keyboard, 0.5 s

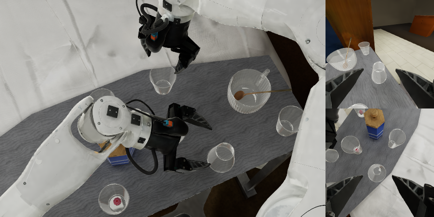R 6 830 455, -15 97 -21, -81 0 59, 81. L 95 860 253, 86 51 -8, -9 0 -100, 81. Camera 967, 0 93 37, 100 0 0

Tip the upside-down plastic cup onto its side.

L> d10 f3 w3
